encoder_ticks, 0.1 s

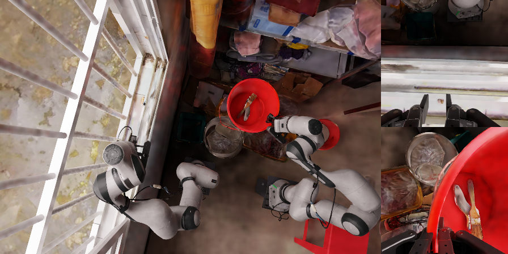R joints 77 -32 -37 -131 -12 121 -108, 393 -13 836, 12 30 -94, 42 85 33, 5. L joints -5 -49 34 -94 33 59 128, 79 655 1045, 4 5 -100, -100 -1 -4, 29. Camera 138 382 2176, 9 3 -100, 22 -98 -1
2927,1684,1630,563,1911,3428,822,5,1995,1491,2438,974,2418,2720,3504,29

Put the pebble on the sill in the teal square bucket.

2927,1684,1630,563,1911,3428,822,0,1961,1530,2490,1015,2464,2734,3555,30
